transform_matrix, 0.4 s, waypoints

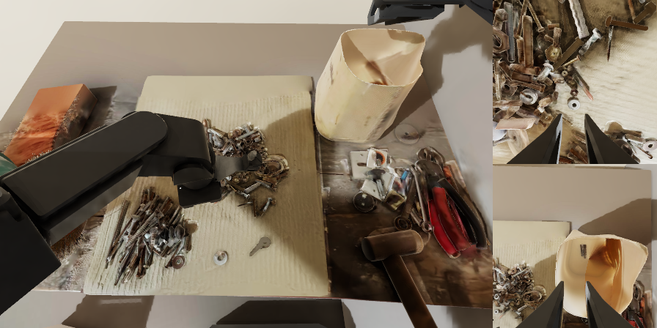R 698 -86 265, 44 1 -90, 2 -100 0, 22. L 519 182 34, 1 -1 -100, -98 -21 -1, 23. Camera 355 109 507, 42 -2 -91, 0 -100 1
right matrix: 0.897 0.022 0.442 0.698 0.019 -1.000 0.012 -0.086 0.442 -0.002 -0.897 0.265; gripper: 0.022
left matrix: 0.213 -0.977 0.009 0.519 -0.977 -0.213 -0.010 0.182 0.012 -0.006 -1.000 0.034; gripper: 0.023

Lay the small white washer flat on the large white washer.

right matrix: 0.897 0.021 0.441 0.698 0.018 -1.000 0.012 -0.087 0.441 -0.003 -0.897 0.265; gripper: 0.023
left matrix: 0.214 -0.977 0.005 0.516 -0.977 -0.214 -0.004 0.181 0.005 -0.004 -1.000 0.017
